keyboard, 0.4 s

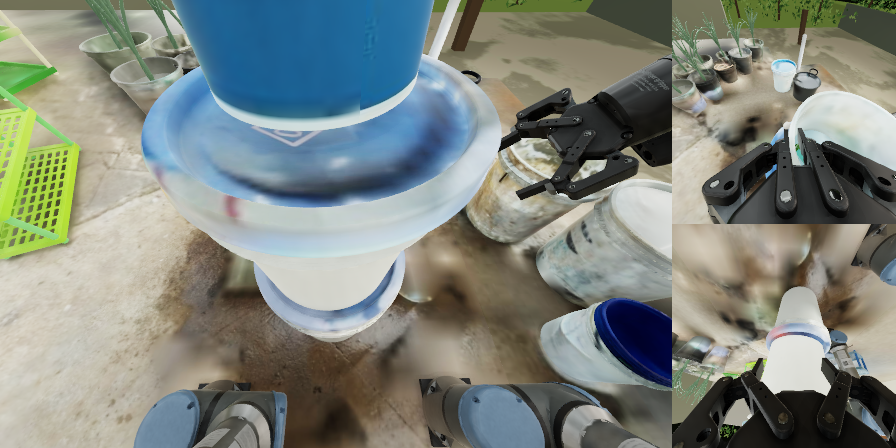R 257 233 259, -66 75 5, 5 11 -99, 87. L -99 -89 250, 26 65 71, 96 -9 -27, 16. Camera 767, 0 82 57, 100 0 0

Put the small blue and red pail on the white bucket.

L> d4 f7 s1 x16
